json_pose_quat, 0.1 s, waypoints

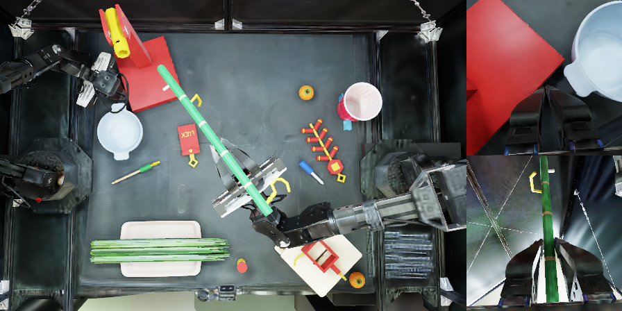R 49 15 382, 76 58 30, -60 80 -4, 13. L 225 293 23, -25 -53 -81, -91 42 1, 0. Camera -6 4 1005, 6 -2 -100, 0 -100 2
{"right": {"position": [0.049, 0.015, 0.382], "rotation": [0.770, -0.199, 0.556, 0.244], "gripper": 0.013}, "left": {"position": [0.225, 0.293, 0.023], "rotation": [0.261, 0.515, -0.800, 0.161], "gripper": 0.000}}

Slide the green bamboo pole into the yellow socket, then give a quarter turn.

{"right": {"rotation": [0.770, -0.197, 0.556, 0.241], "gripper": 0.000}, "left": {"position": [0.222, 0.274, 0.024], "rotation": [0.261, 0.512, -0.802, 0.166]}}
